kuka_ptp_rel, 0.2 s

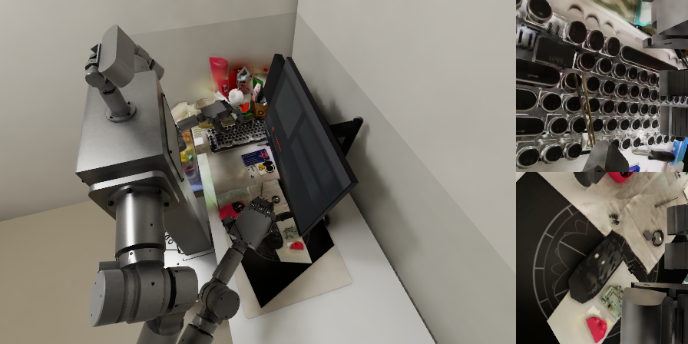R joints -130 58 -129 145 127 5 43, 267 -184 139, 7 28 -96, -96 -23 -14, 60, tips -61 -57 143, -75 -126 141, -50 -143 139, -6 -90 63. L joints -32 -121 -104 119 -147 -45 -34, 311 341 89, 28 -38 -88, 81 58 1, 40, tips -57 84 127, -63 130 122, -39 154 127, -11 105 32. Camera 181 -537 973, 16 55 -82, 96 -28 0

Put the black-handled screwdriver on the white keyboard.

R: GRIP(61.7)
L: PTP_REL {A1 -0.32, A2 3.49, A3 0.55, A4 2.31, A5 2.88, A6 3.45, A7 -3.27}
L: GRIP(49.5)
L: SET_thumb({thumb_x -0.1, thumb_y -1.5, thumb_z 1.4})
L: SET_index({index_x -1.0, index_y 2.4, index_z 1.1})
L: SET_middle({middle_x -1.2, middle_y 2.7, middle_z 0.6})
